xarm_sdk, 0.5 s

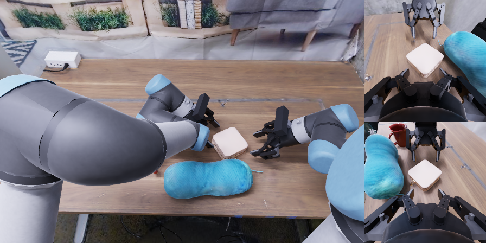R 523 -206 65, 19 59 -79, 95 -30 1, 68. L 567 -67 46, -21 -69 -69, -96 30 0, 85. Camera 91 47 795, 58 0 -81, 1 -100 0
right.set_servo_cartesian([522.8, -206.0, 65.2, 179.6, -38.1, 73.0])
right.set_gripper_position(676)
left.set_servo_cartesian([566.7, -66.8, 46.4, -179.9, -46.2, -107.3])
left.set_gripper_position(850)

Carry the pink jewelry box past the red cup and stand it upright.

right.set_servo_cartesian([523.3, -199.3, 48.8, 180.0, -38.0, 73.0])
right.set_gripper_position(421)
left.set_servo_cartesian([561.2, -73.9, 22.6, -180.6, -46.3, -106.9])
